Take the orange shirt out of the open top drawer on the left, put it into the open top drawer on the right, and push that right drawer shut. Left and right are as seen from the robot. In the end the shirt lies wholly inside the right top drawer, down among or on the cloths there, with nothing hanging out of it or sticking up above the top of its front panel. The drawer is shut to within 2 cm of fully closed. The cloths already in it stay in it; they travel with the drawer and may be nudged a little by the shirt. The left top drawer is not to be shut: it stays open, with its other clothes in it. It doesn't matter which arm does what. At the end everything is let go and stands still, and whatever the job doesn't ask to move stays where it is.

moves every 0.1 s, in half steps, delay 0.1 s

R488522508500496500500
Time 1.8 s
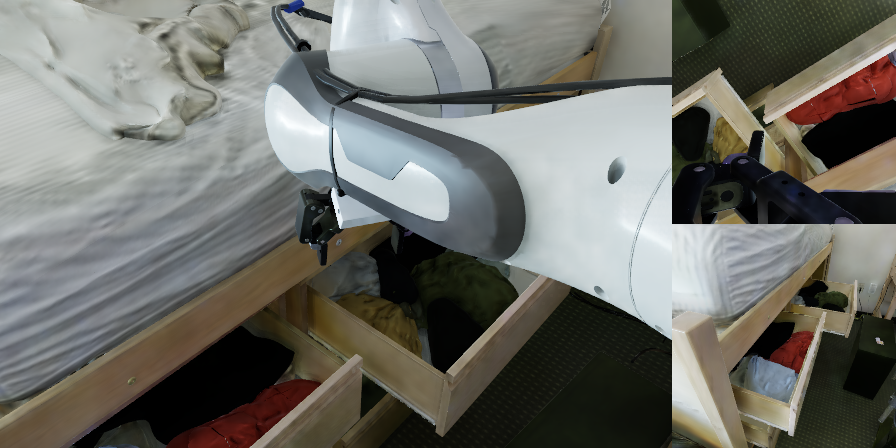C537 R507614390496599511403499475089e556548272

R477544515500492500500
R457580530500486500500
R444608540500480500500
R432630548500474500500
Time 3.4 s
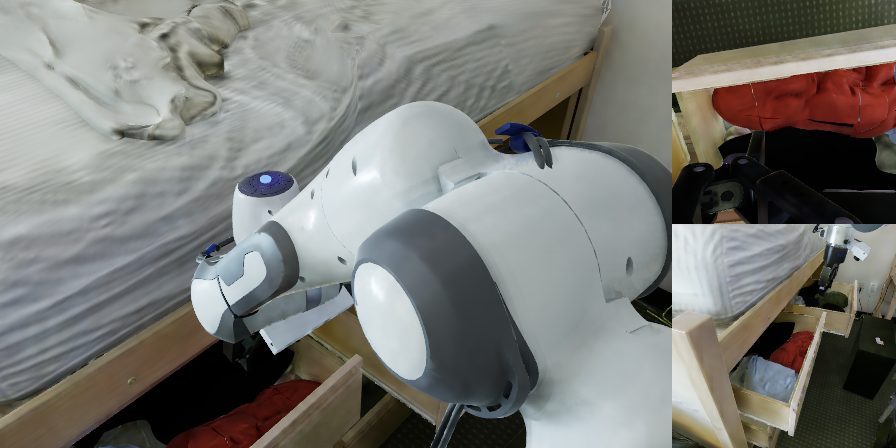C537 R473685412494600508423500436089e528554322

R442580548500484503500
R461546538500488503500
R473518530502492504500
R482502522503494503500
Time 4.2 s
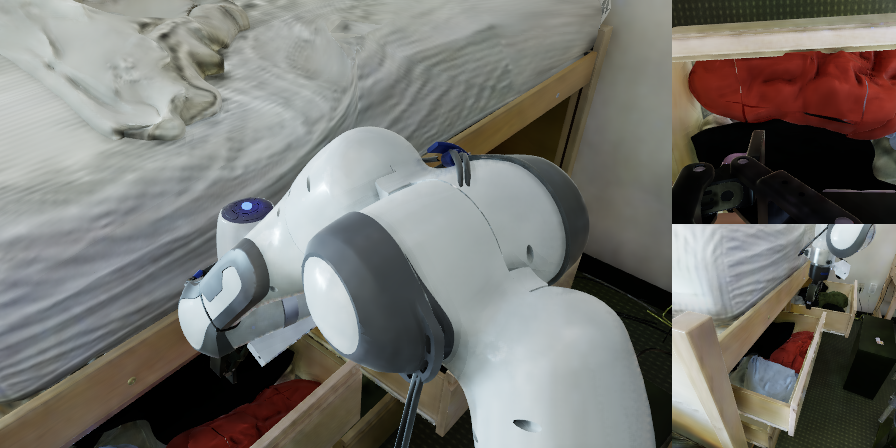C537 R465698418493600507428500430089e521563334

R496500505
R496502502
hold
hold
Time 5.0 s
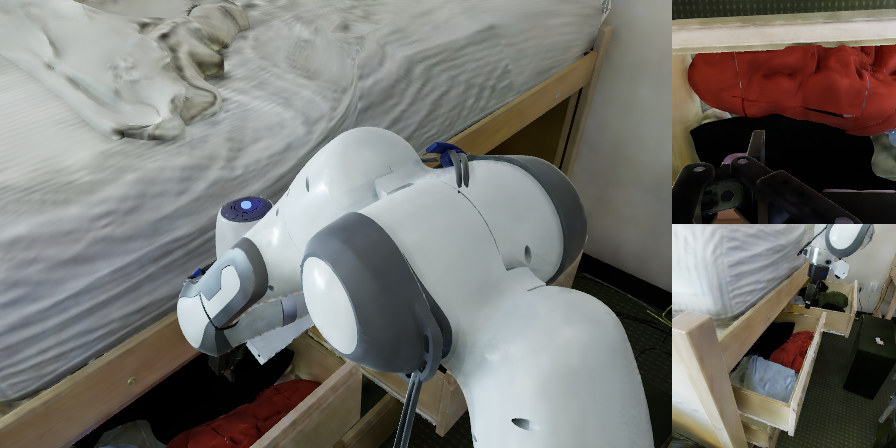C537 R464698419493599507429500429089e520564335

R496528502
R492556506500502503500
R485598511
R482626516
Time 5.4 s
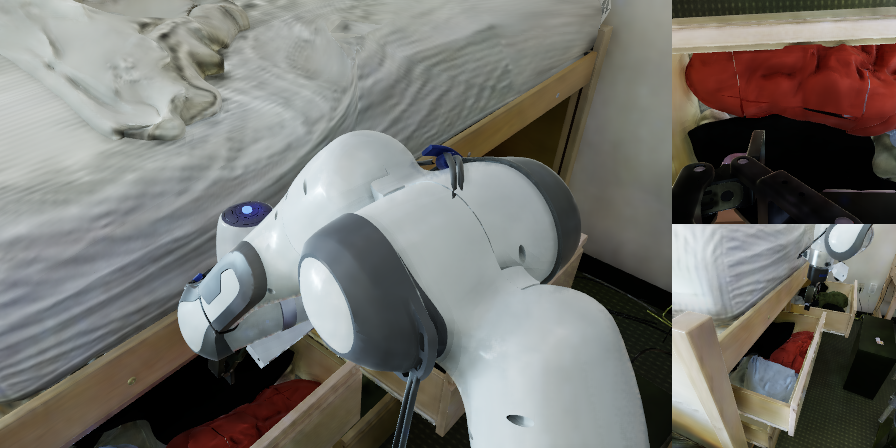C537 R463703419492599508429499430089e519567338

R478644521502502501500
R475650524
R474644525503502503500
R473634527
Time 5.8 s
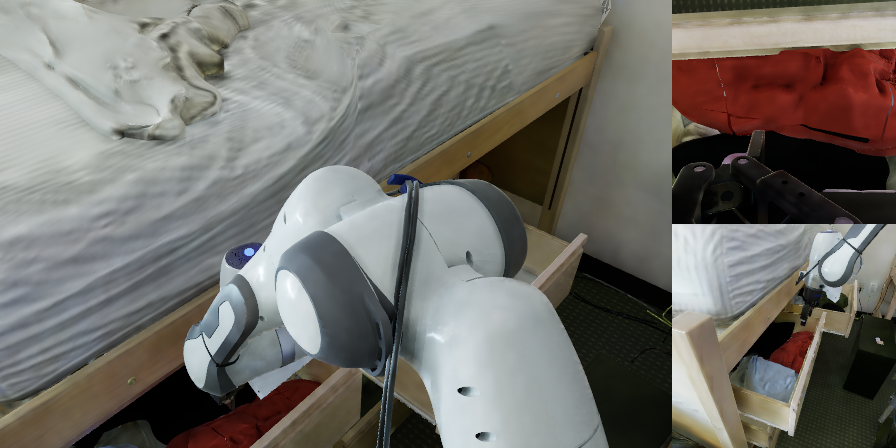C537 R461721420491599508429499430089e514577345

R477608525
R481586523
R482568522
R485558519502504501500
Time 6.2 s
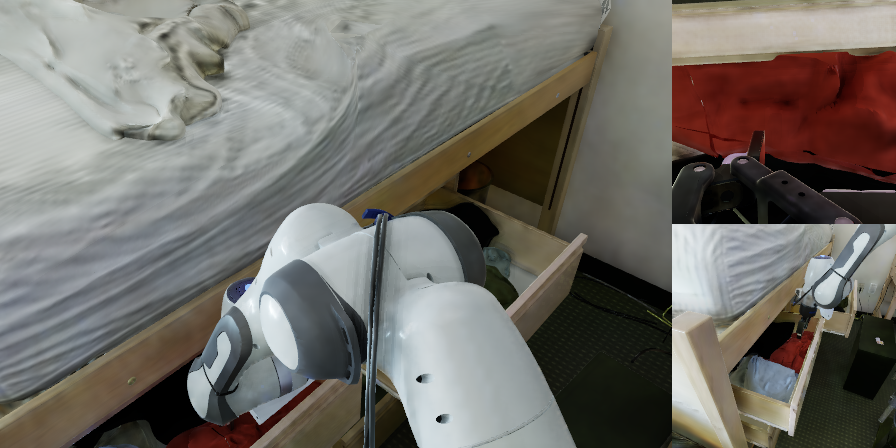C537 R459738422490599508429499430089e509590352

R486556517
R489558514
R488558511
R488558511
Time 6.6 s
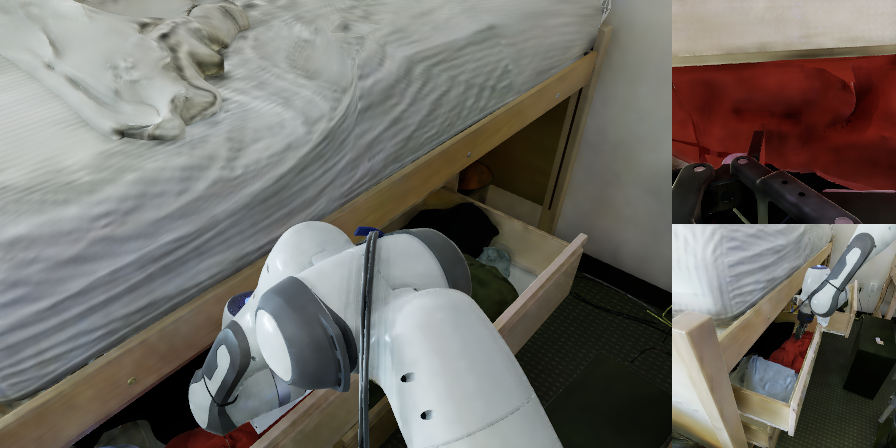C537 R458746424490599508428498430089e508597355

R490540510503504500460
R491524508503502500460
R493514505501502498460
R500512500500504500460
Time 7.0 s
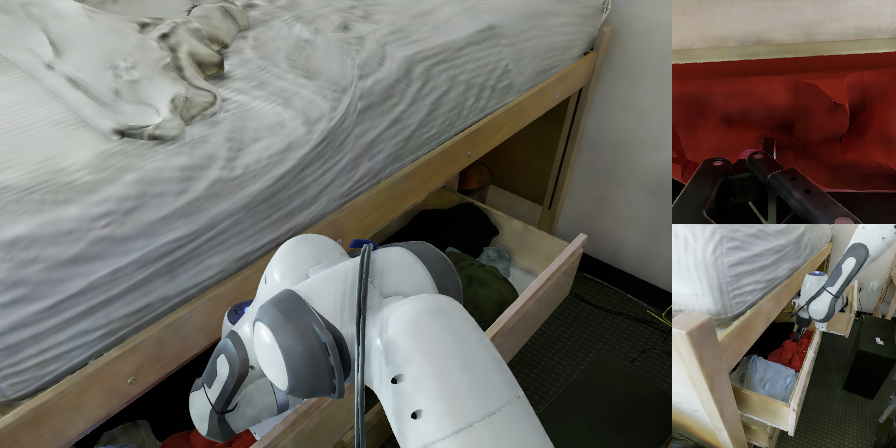C537 R456751425489599509429499430065e506602356

R504514498498504499460
R507516498498504499460
R514516499500504497460
R515518497500504497464
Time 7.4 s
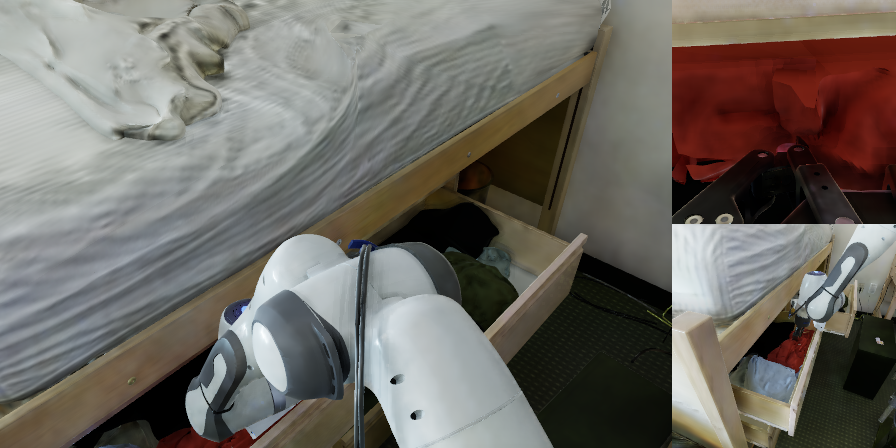C537 R455750426488599510429498430025e506602356

R514518499500504497475
R513514500500502497484
R512512502500502497488
R510510500500502497488
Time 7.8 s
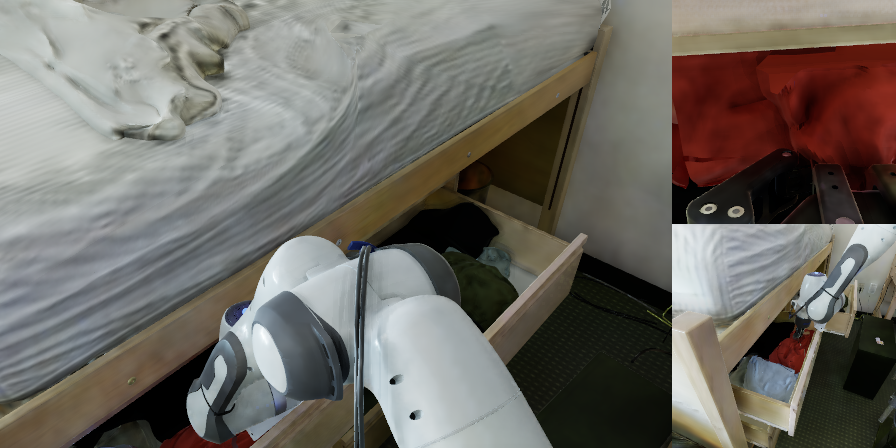C537 R455751425489599509428498430012e506603356

R508508499500502497488
R507508498
R507508498
R507508498
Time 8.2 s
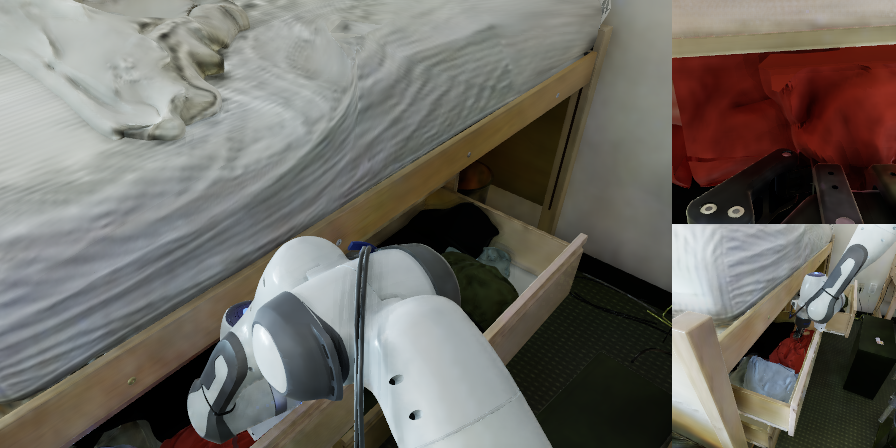C537 R455751425489599509428498431012e506602356

R507508498
R507508498
R507508498
R507508498
R507508498
R507508498
R507508498
R507508498
R507508498
R507482498
R510454498
R511416496
R512378495
R516346487
R519330477495498496489
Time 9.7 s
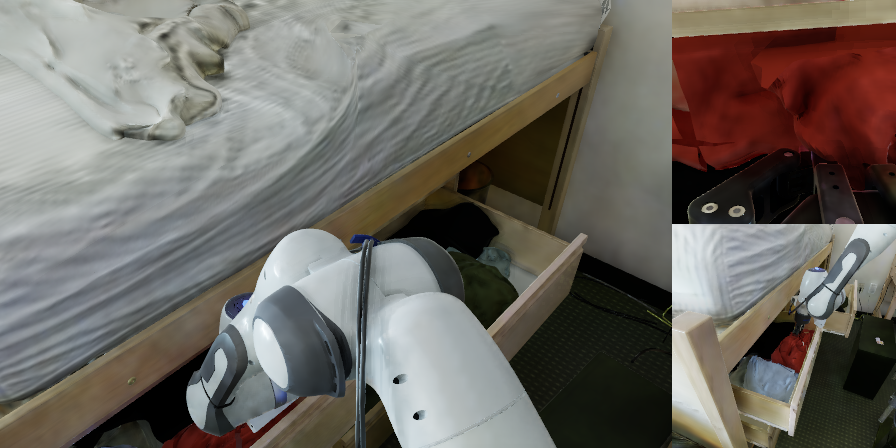C537 R455743428488599512428499431009e508597354

R527324470495496496491
R534326465495492496491
R542322462495486493492
R546316460495480493492
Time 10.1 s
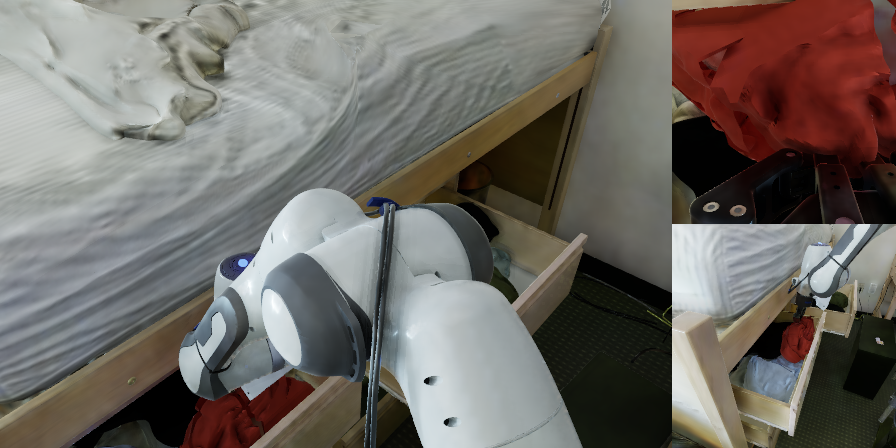C537 R456724429488599512428500430008e511584349

R551310459498474493492
R556306460498470493492
R561306460499468492492
R564308460501468493492
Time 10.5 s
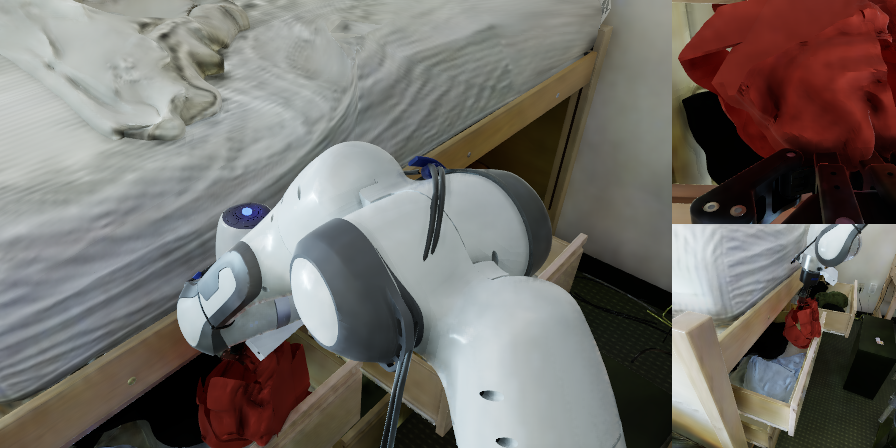C537 R459701428488599511436500423008e519570341

R563318461501468493492
R559330460501470493492
R550358461501474493492
R542382462499478494492
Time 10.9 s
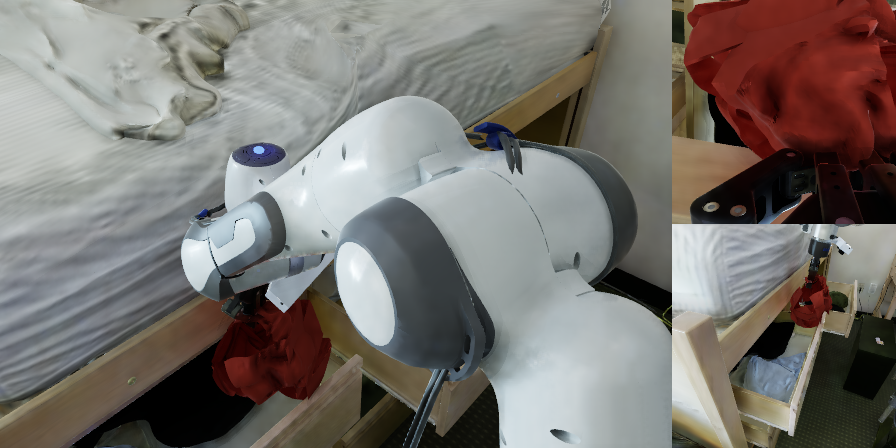C537 R466677427488599510447503415008e527559330

R531422466498484496492
R523452469498490496492
R516472471498494499492
R514480473
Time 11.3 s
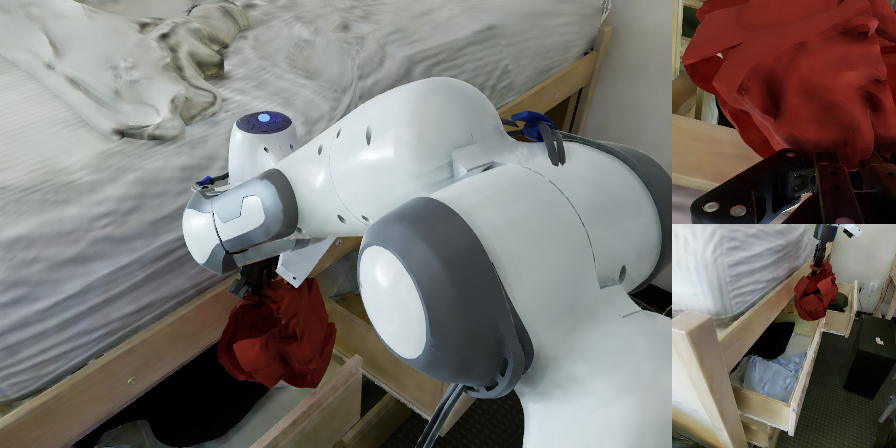C537 R469668426489599510452504412008e530555325

R513478475
R512474479
R511474480
R510478485
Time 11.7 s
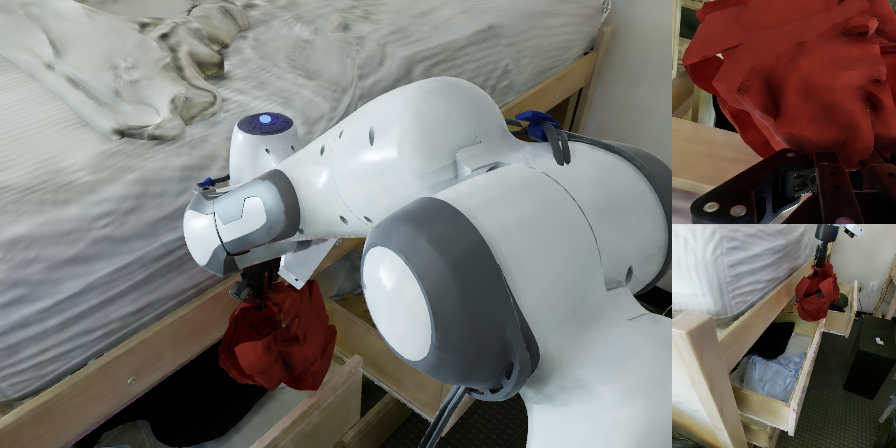C537 R469667425489599510453504412008e531554324

R506488489
R502498494
R500504500
R497506503
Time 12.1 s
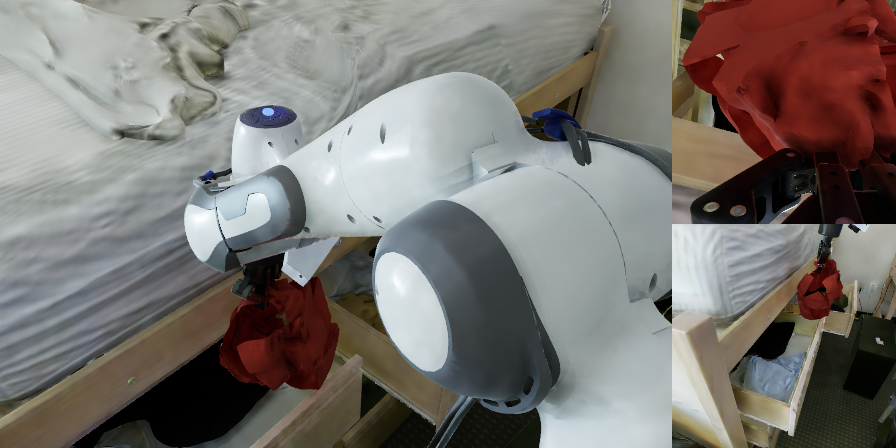C537 R471664422489599510454504411008e532553321

R498504506
R498504506
R498504506
R498504506
R496504505
R495504506
R495502506
R495502506
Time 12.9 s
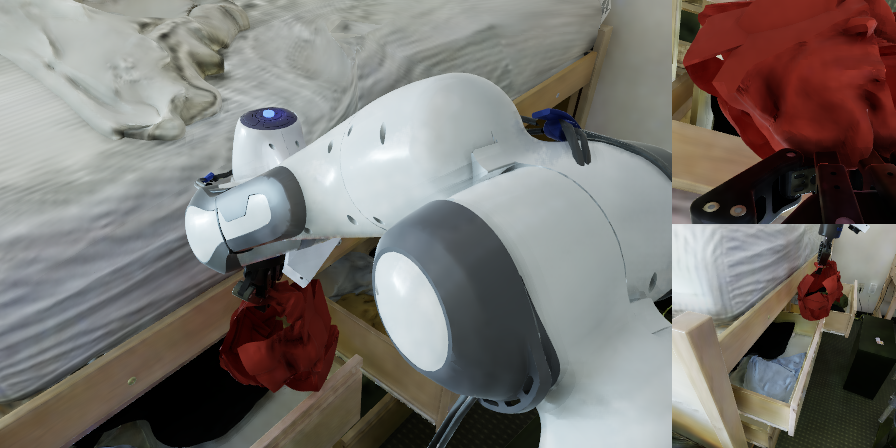C537 R471665422490599509454503411008e532553321

R495500506
R496498505
R496498505
hold
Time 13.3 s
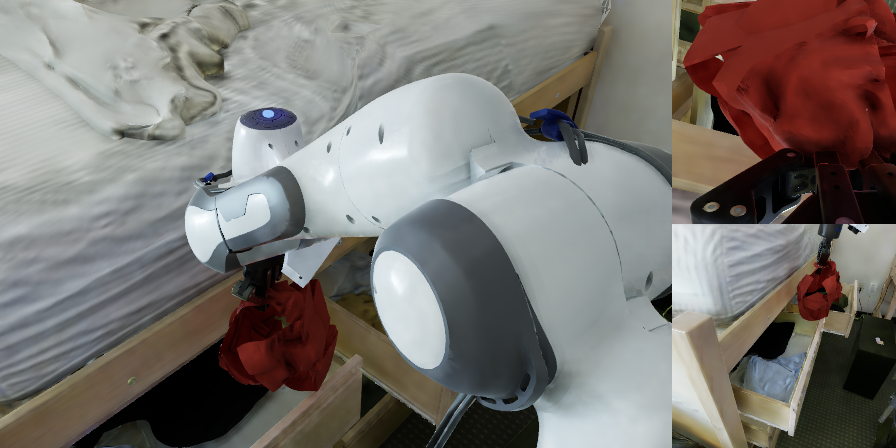C537 R470665423489599509454503411008e532553321

hold
hold
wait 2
R516500518504492498492
R534500538507486498492
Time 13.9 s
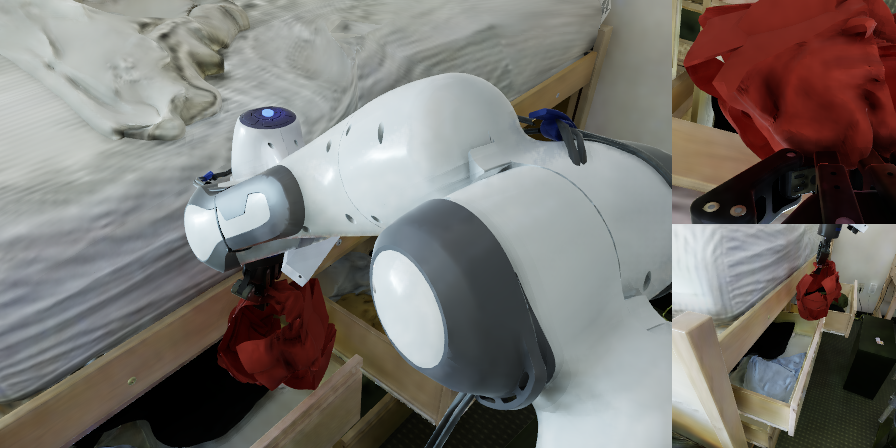C537 R470665423489599509454504411008e532553322

R559500567513476497492
R580500592517468498492
R596500616523460498492
R606502629525456498492
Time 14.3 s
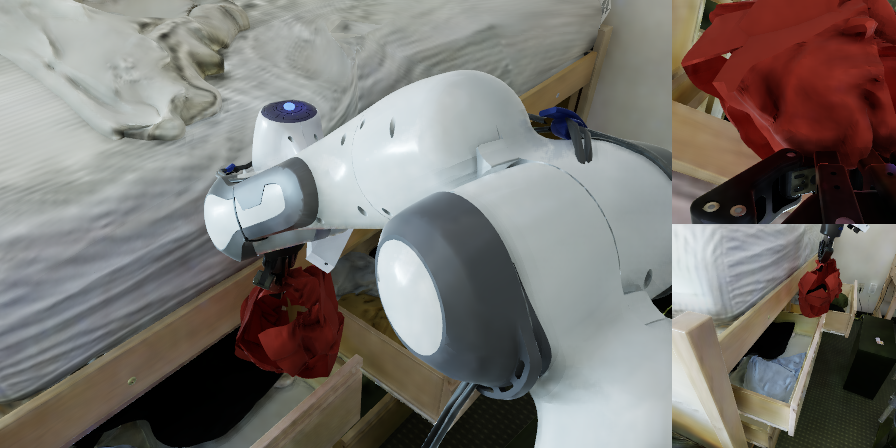C537 R480664433489598514468510406008e534554325

R611502638527452499492
R610502643527450499492
R606500639527450499492
R597500634527452499492
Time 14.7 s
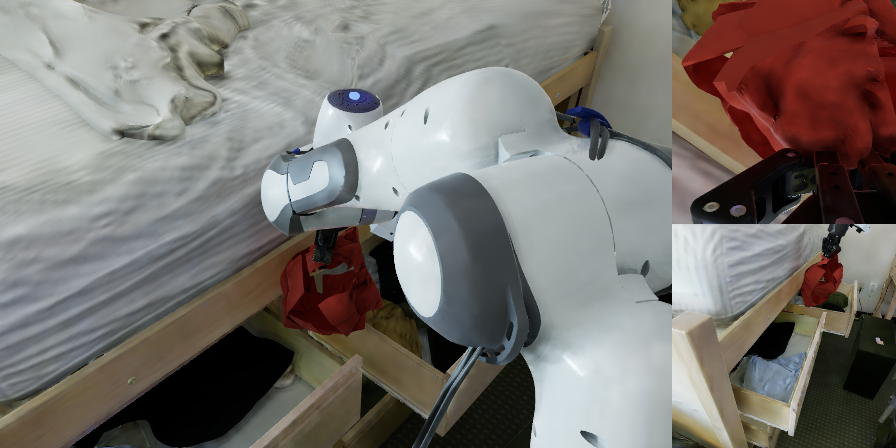C537 R496664450486597522489521403008e538557331

R583500626524458496492
R571500621521464494492
R564500617520468491492
R561500618520470491492
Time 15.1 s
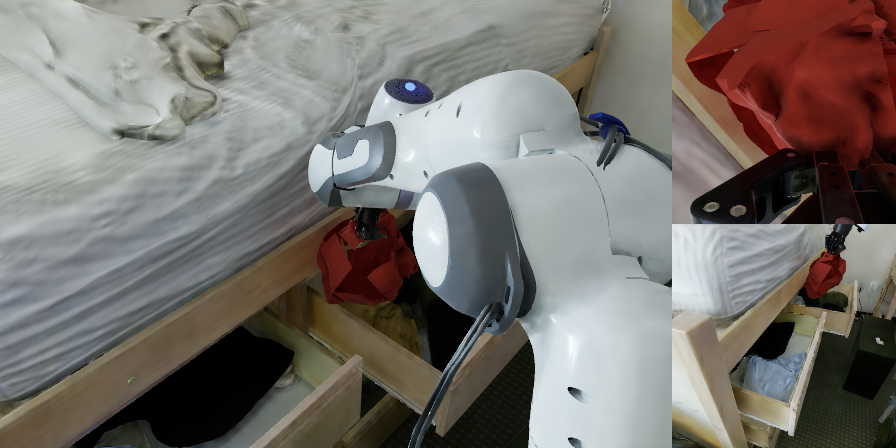C537 R513664469483594529512531406008e543563340

R564502617520470491492
R567504620519470490493
R567518620519472490493
R563532619519474490493
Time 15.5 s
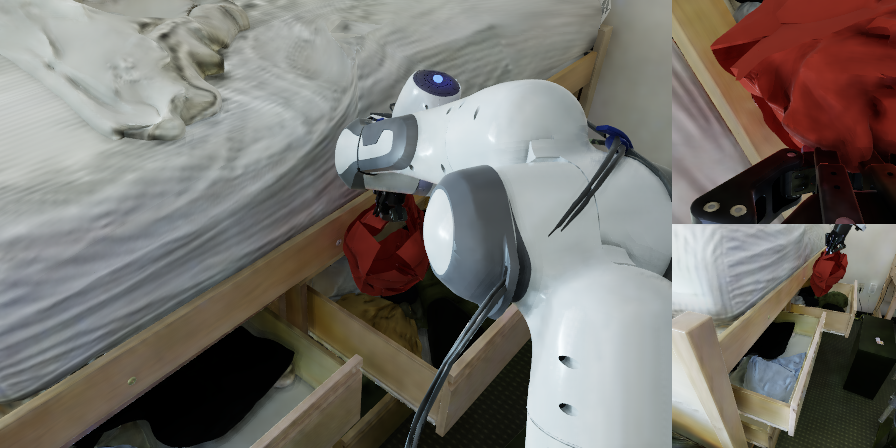C537 R523664484483592535527539412008e546570349

R546562608516478490493
R530586599513480490493
R505608582511486493493
R490620569509492495493
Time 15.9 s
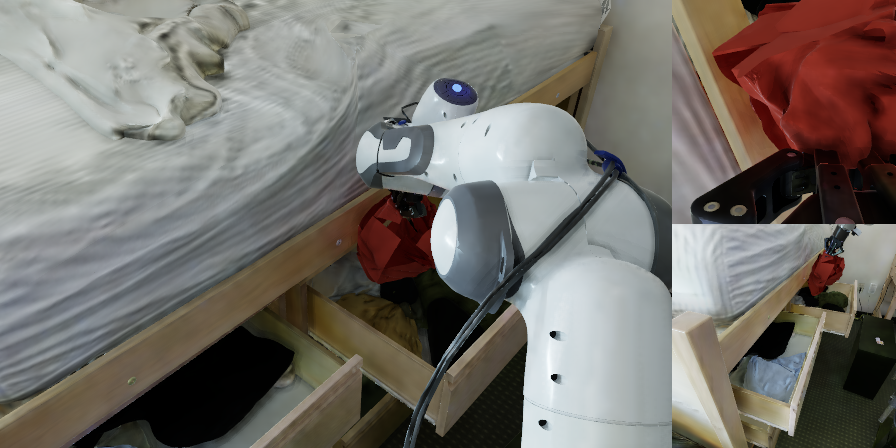C537 R530672495483591537536541416007e549580357

R480620556508496496493
R476614548508498496493
R477594541508498496493
R481576536508498496493
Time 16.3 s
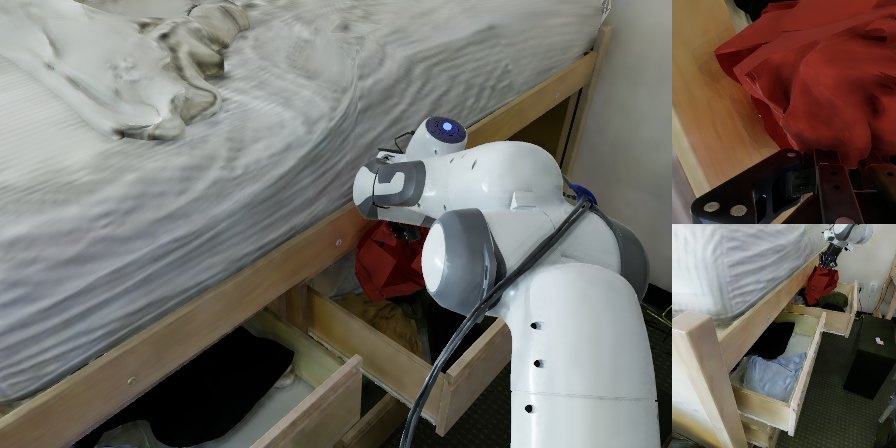C537 R527693501482591538538542418007e549595365

R486560530505498497493
R491550526505498497493
R494548523507498495493
R495548519507498495493
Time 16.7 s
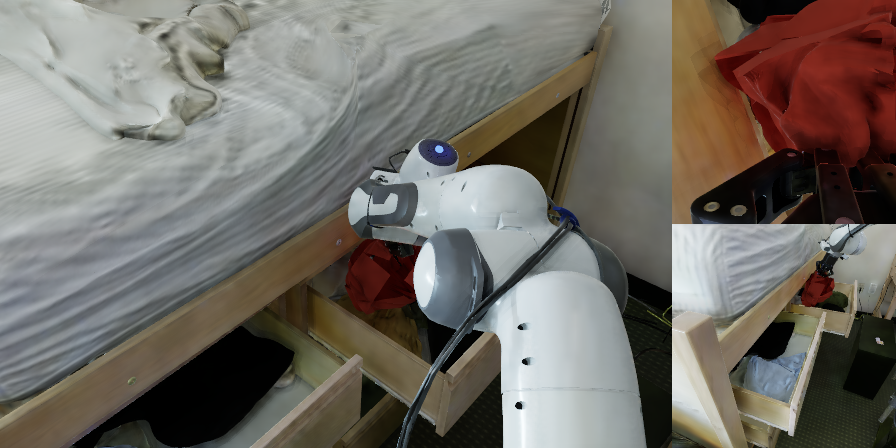C537 R526702502482591538538542418007e548602368

R501550511507500495493
R506550505505500494493
R519544492504498493493
R532538480502498491493
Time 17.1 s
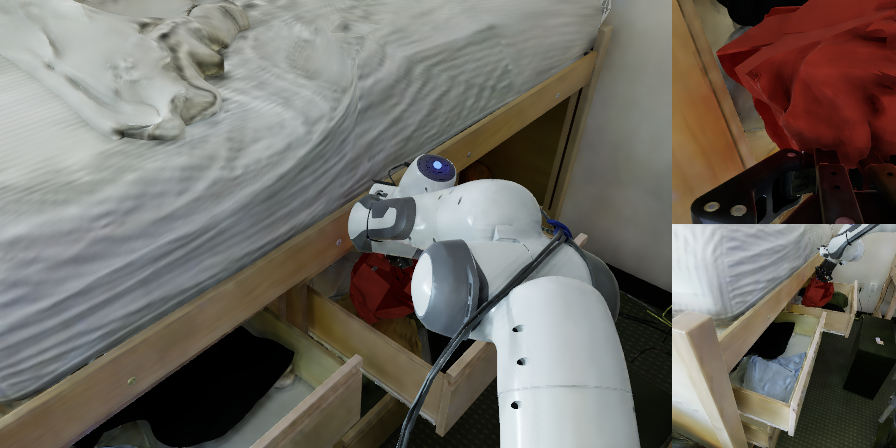C537 R527710502482591538538542417007e549607369

R544532469500498490493
R551532459499500489493
R553530451498500490493
R553526445498498490493
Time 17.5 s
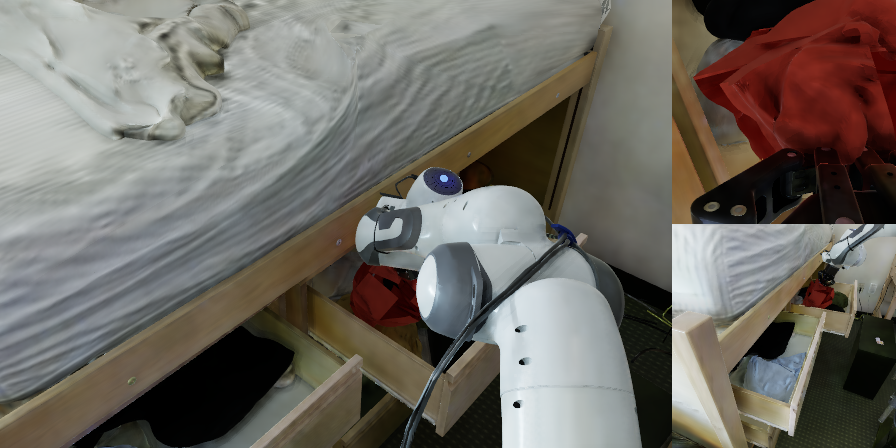C537 R532716500484592537538540417007e550608370

R552522440496498489493
R552520434495498488493
R550520433495498488493
R552520431495498488493
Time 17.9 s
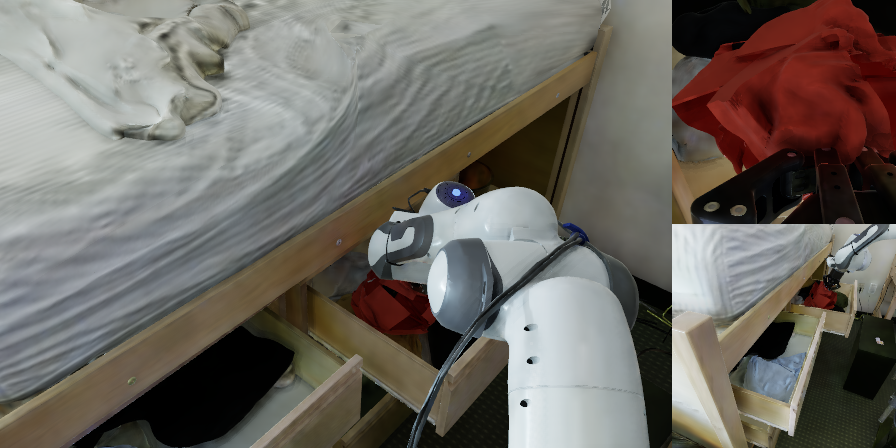C537 R540721494487593535539537416007e553606369

R549524434496498489493
R548530439496498489493
R539538452498500490493
R532544464498500490493
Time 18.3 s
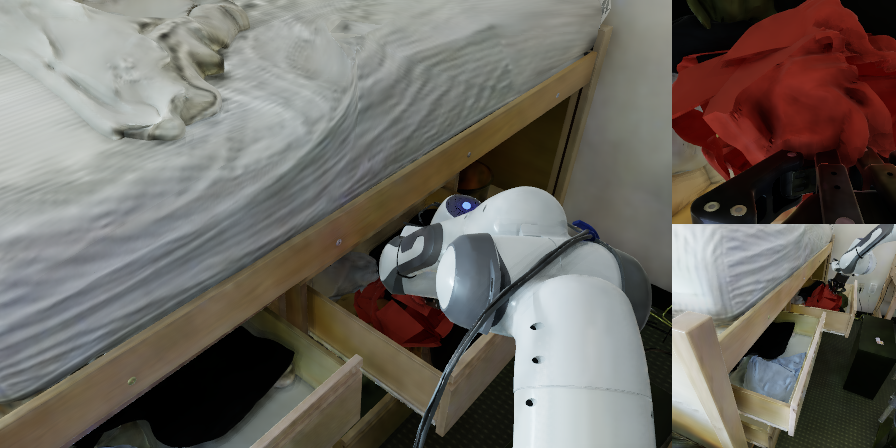C537 R547726488490594533540534415007e555605368

R520550482499502492493
R511556499502504491493
R505564509504504493493
R501568521506506492493
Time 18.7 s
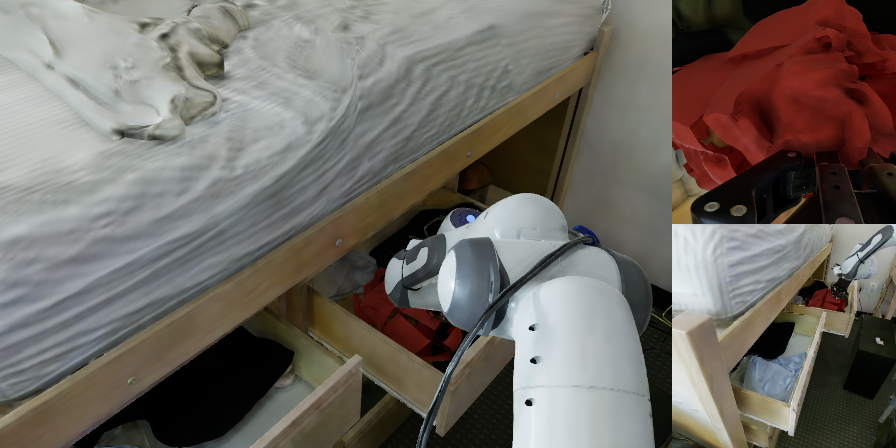C537 R551733484493595531540531414007e555607369

R500568528506508492493
R501570530506508492493
R503566528506508492493
R506572518504506493493
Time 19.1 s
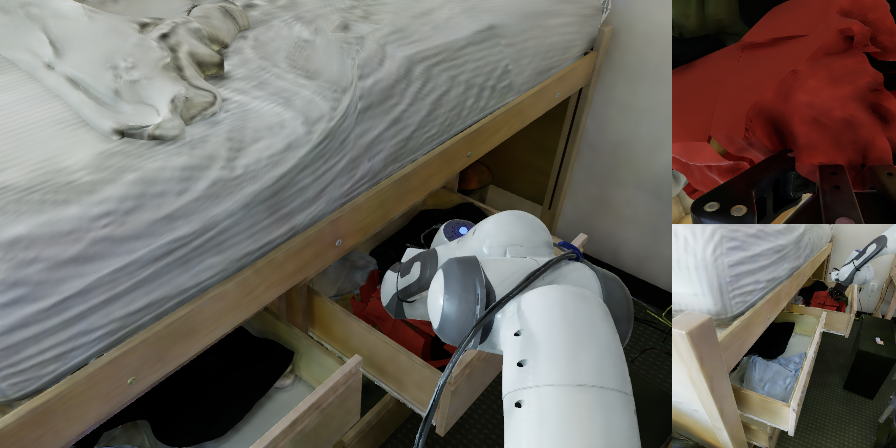C537 R550739488494594533537532413007e554614371

R508564509502504491493
R510552500501504493493
R510538498501502493493
R508528496499502494493
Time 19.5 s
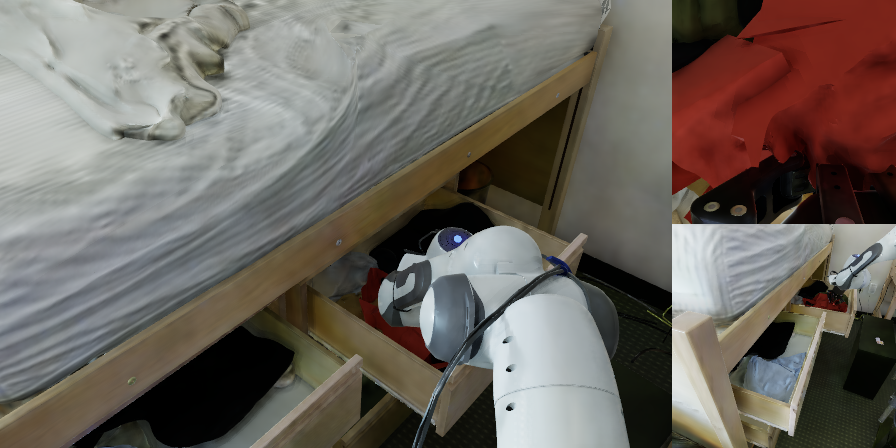C537 R550744490496594534536533413007e552621371

R507526495
R505526494
R505524494
R505522494
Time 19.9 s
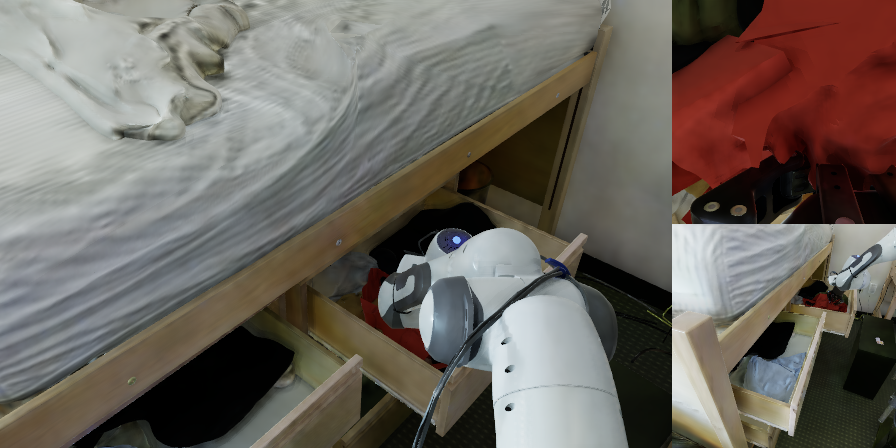C537 R550745490497594534537533413007e552622372

R505522494
R505522494
R503510497500502497514
R500500500500502497514
R500500500500502497514
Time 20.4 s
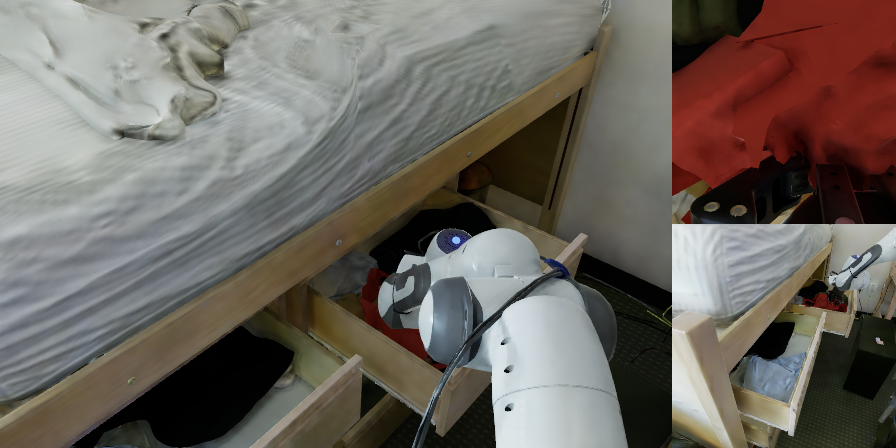C537 R550745491497594534536533413016e552622372

R498504496498500496505
R503488490
R509468486
R517442483
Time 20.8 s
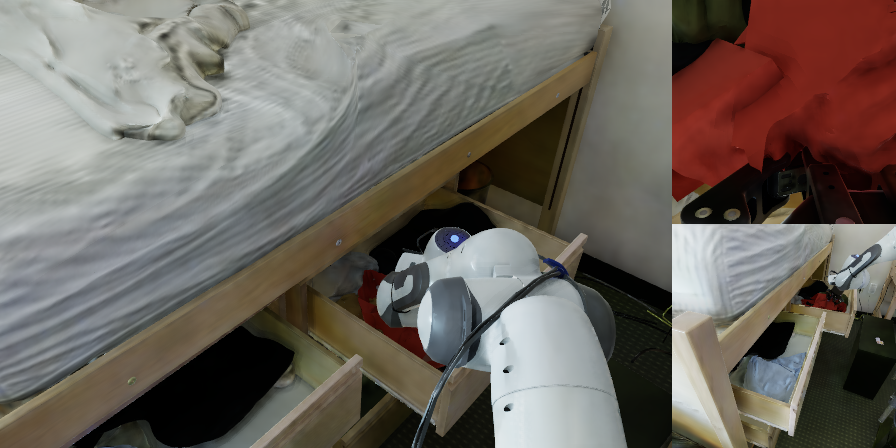C537 R550744491497594535536534413020e552621371

R522418477
R531402466
R537396452
R555388434496502499479
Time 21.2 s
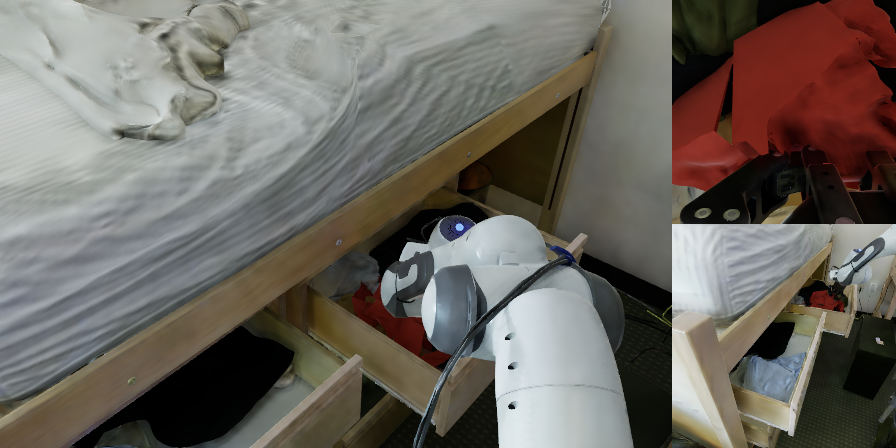C537 R553736492498593536536534413021e553615371

R569386417494500501479
R578384396495504506483
R582382381495508509486
R555404377498518519488
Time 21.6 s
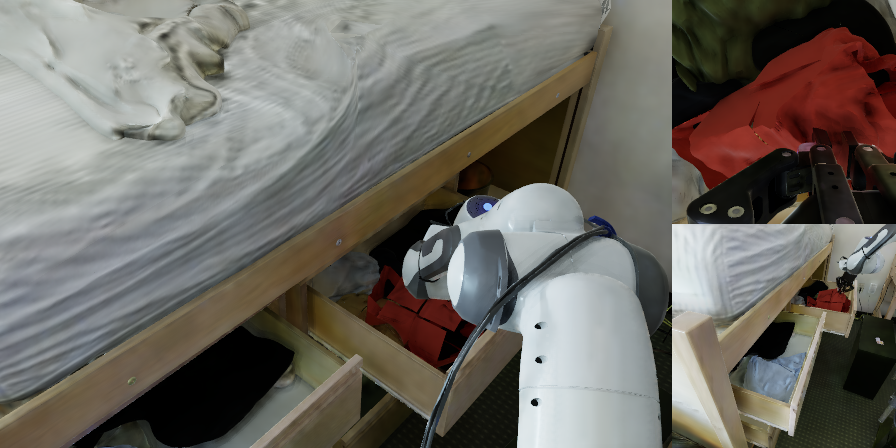C537 R566720485498594535531534411012e560599365

R529424376498526524488
R504450379500532528488
R489466385500534531490
R484474391502538533490
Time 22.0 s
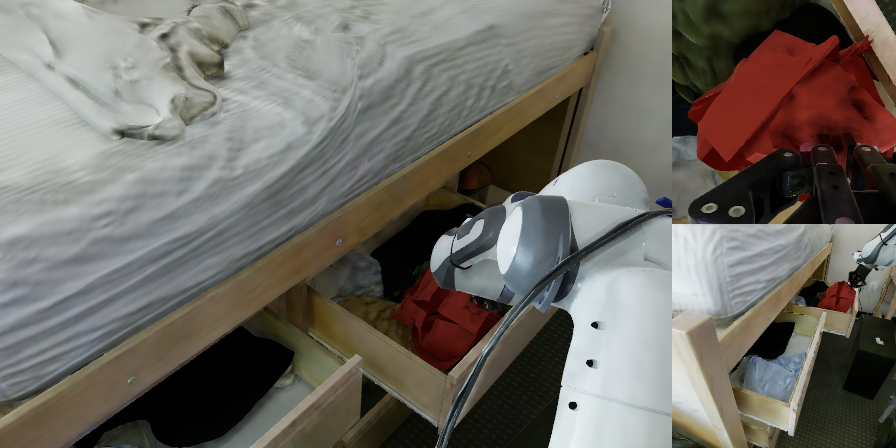C537 R571713474491593536516537408010e568587359

R483476395502540533490
R484476396502542533490
R487474396500542531490
R486474398499542533490
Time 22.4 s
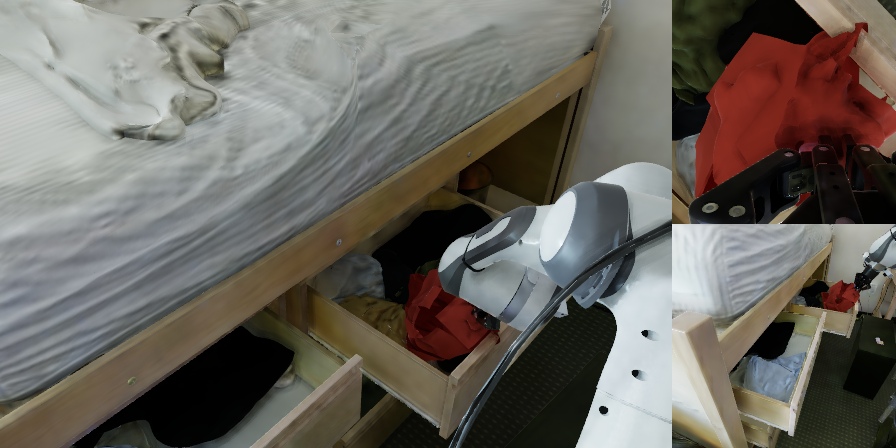C537 R569712464482590540491539408010e575582353

R490474396499542533490
R492478393497542532490
R495482390497542532490
R495486392497542529490
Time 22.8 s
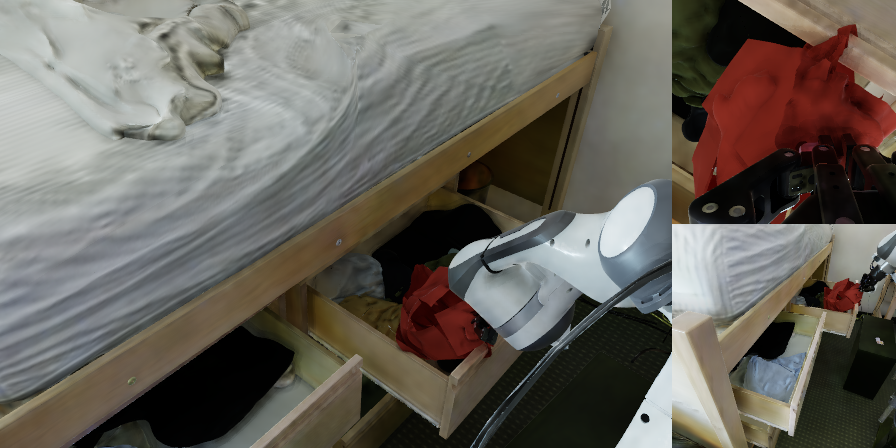C537 R567710455475585546465536414010e585580345

R496490398496540527490
R495496408497532523490
R495498418496526517490
R493496442498518512490
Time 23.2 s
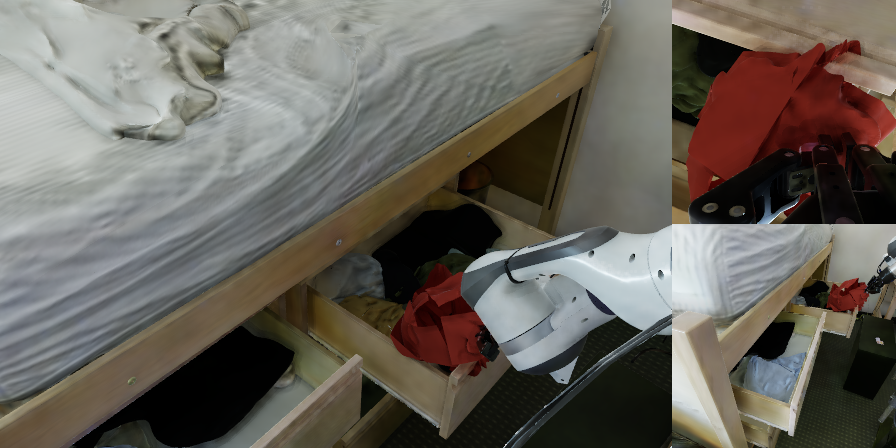C537 R567709445471581550445529422010e595580337

R493496458499510504490
R494498466
R496498471
R497496472
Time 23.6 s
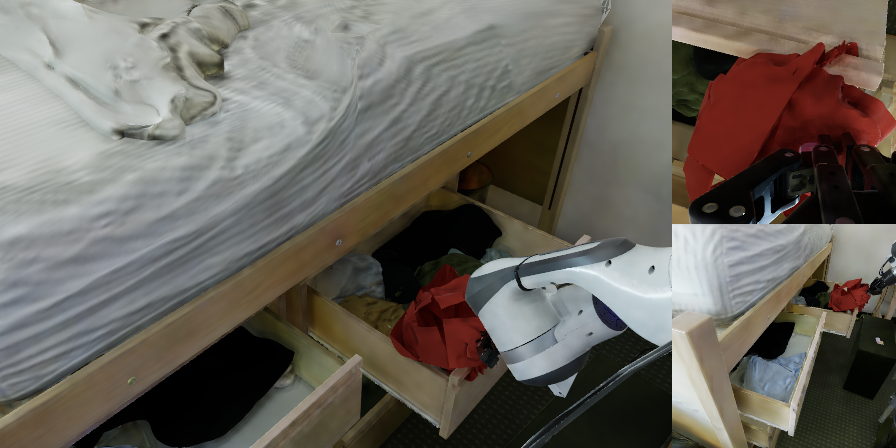C537 R567709442470580552439527425010e600581334

R497496472
R498496475
R502496478
R506496484
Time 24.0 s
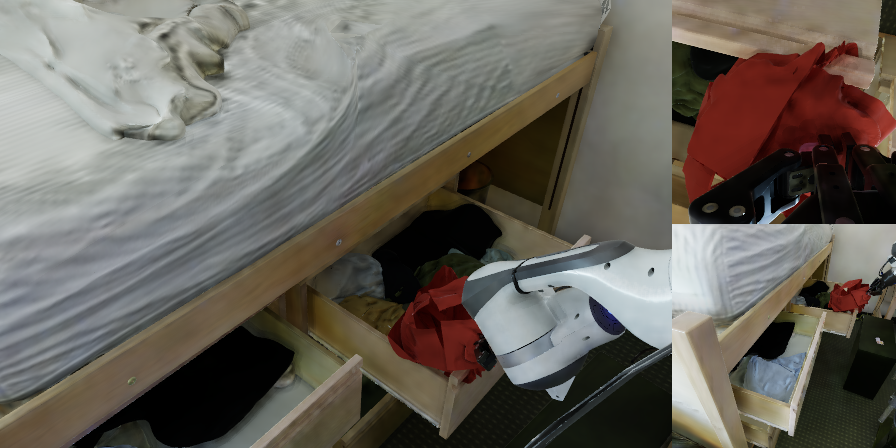C537 R565709440471580553439527425010e600581333

R509496486
R509496489
R508496491
R506496492
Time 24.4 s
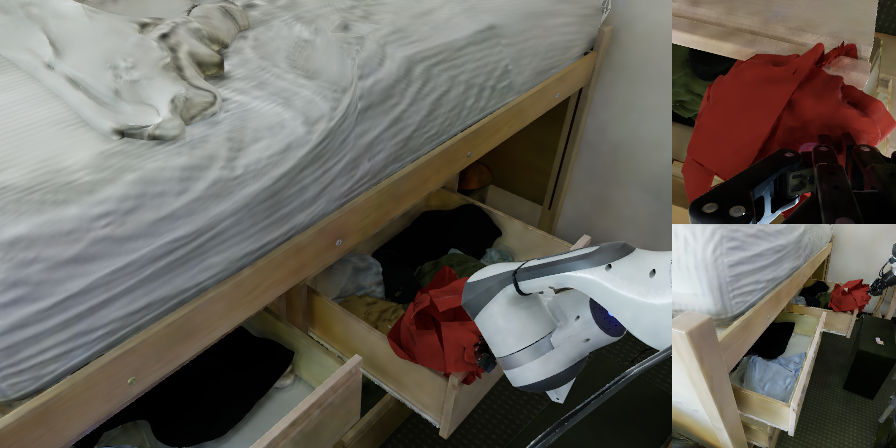C537 R565709440471580552439526425010e600581333

R508496494
R508496494
R508496494
R507496495
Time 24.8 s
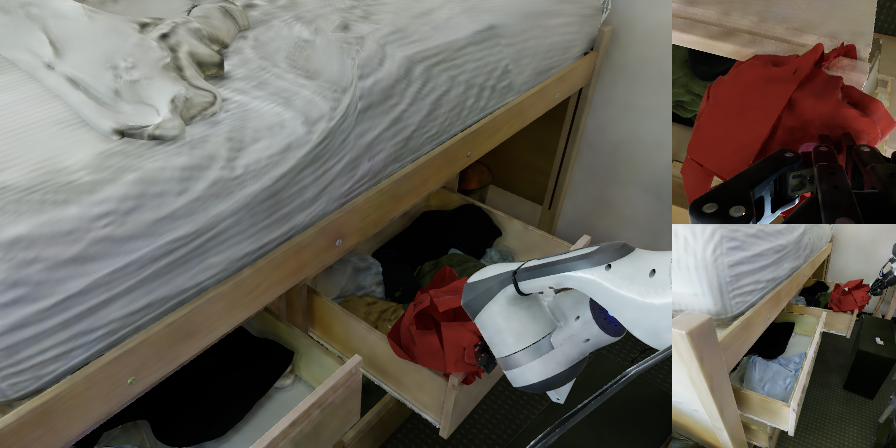C537 R565709439471580552439526425010e600580333

R507496495
R508496496
R508496496
R504474514499494492490
R499452530499486486490
R492424553499476479490
R487404572502468473490
R481390586501464470490
